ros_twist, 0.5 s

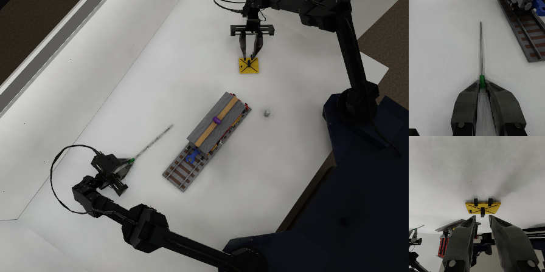R 389 -297 41, -37 50 -78, -79 -61 -1, 23. L 495 265 14, -13 -75 -65, -98 18 -1, 9. Camera 177 251 1280, 13 -17 -98, -80 -60 0

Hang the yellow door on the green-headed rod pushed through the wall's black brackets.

right_twist: {linear: {x: -0.007, y: 0.009, z: -0.013}, angular: {x: 0.00, y: -0.01, z: 0.00}}
right_gripper: {position: 0.022}
left_twist: {linear: {x: 0.000, y: 0.000, z: 0.000}, angular: {x: 0.00, y: 0.00, z: 0.00}}
left_gripper: {position: 0.000}
